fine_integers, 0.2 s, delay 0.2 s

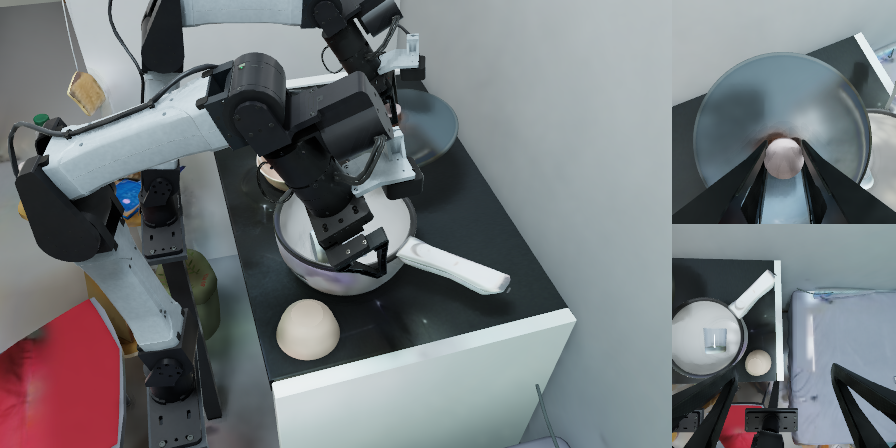R 279 -230 317, 47 0 -88, 3 -100 1, 98. L 445 156 219, 51 -15 -84, -34 -94 -4, 36. Camera 118 -722 852, 18 69 -70, 97 -24 1
27900,-22990,31659,30405,503,7642,9820,44539,15587,21928,29159,-5265,8548,3566

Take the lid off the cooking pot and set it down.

27902,-22991,31666,30403,504,7646,9820,50726,22611,15674,30386,-704,7905,1825
